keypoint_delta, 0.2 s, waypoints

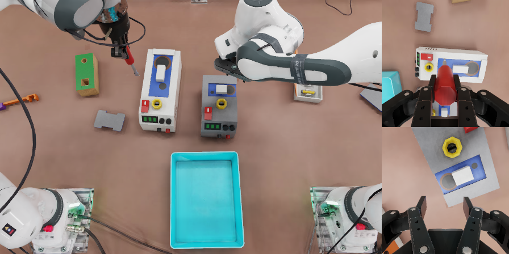R 148 840 476, 0 100 -2, -90 1 43, 57. L -201 673 464, -3 100 4, 0 -4 100, 27. Camera 1054, -1 95 32, 100 1 0

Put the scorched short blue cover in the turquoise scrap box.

R472512494511500523490499486 L500500500499502473500500526
